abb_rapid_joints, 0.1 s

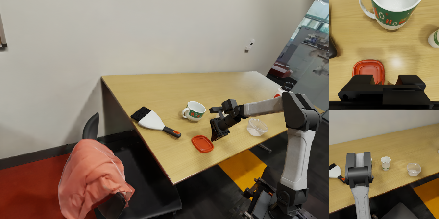R joints -31 122 75 -20 -5 -11, 367 -210 39, 37 -12 -92, -32 -95 -1, 18. Camera 211 638 656, 44 -71 -56, -71 -65 28
MoveAbsJ [-30.7,122.0,74.7,-20.4,-5.0,-10.9], vmax, fine, tool0;
g_MoveTo 17.5;

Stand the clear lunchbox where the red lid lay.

MoveAbsJ [-38.4,116.8,77.1,-20.3,-6.8,-14.3], vmax, fine, tool0;
g_MoveTo 18.4;
